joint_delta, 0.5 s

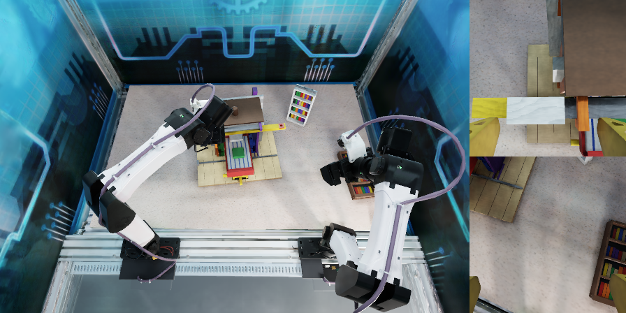R joints -20 53 68 -78 -24 -38, 199 -304 253, 53 24 -81, 42 -91 0, 92. L joints -43 92 94 -68 -26 -44, 317 106 248, 57 8 -82, 10 -99 -2, 71. Camera -152 -7 942, 48 2 -88, 0 -100 -2

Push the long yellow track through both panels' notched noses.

R500500500500500500501 L506491477528508502501
